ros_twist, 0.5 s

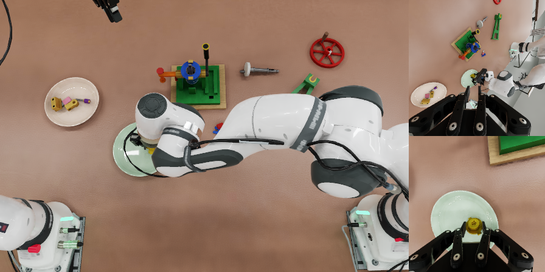R 246 203 31, 1 17 -99, -11 -98 -17, 46. L 503 252 379, -52 -30 -80, -52 -64 58, 25. Camera -66 13 1039, 33 1 -94, -2 -100 -2

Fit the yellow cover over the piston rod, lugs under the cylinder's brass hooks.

right_twist: {linear: {x: 0.001, y: 0.001, z: 0.077}, angular: {x: 0.00, y: 0.00, z: 0.00}}
right_gripper: {position: 0.006}
left_twist: {linear: {x: 0.000, y: 0.000, z: 0.000}, angular: {x: 0.00, y: 0.00, z: 0.00}}
left_gripper: {position: 0.025}
